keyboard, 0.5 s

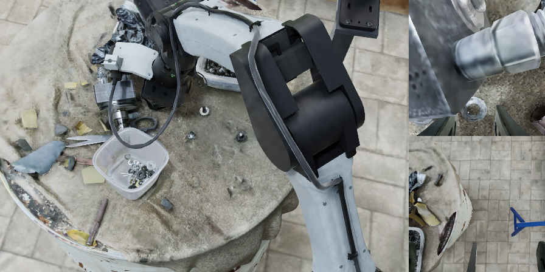R 40 470 788, -49 87 9, 19 1 98, 98. L -84 775 450, -32 95 4, 14 1 99, 33. Camera 792, 0 90 43, 100 0 0

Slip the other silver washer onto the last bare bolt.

L> a1 f9
